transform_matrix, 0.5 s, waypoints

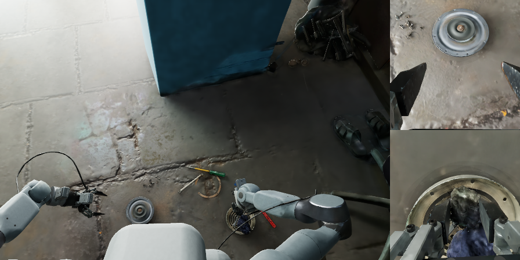R 322 -297 30, -1 0 -100, 17 -99 0, 31. L 328 333 171, 0 -69 -72, -100 0 0, 81. Camera 38 -50 1453, 46 -2 -89, -2 -100 2
right matrix: 0.985 0.171 -0.006 0.322 0.171 -0.985 -0.004 -0.297 -0.007 0.002 -1.000 0.030; gripper: 0.031
left matrix: 0.001 -1.000 0.001 0.328 -0.724 -0.002 -0.690 0.333 0.690 0.000 -0.724 0.171; gripper: 0.081

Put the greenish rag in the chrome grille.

right matrix: 0.985 0.170 -0.005 0.323 0.170 -0.985 -0.003 -0.296 -0.005 0.003 -1.000 0.030; gripper: 0.047
left matrix: 0.001 -1.000 0.002 0.328 -0.724 -0.002 -0.690 0.333 0.690 -0.001 -0.724 0.171; gripper: 0.080
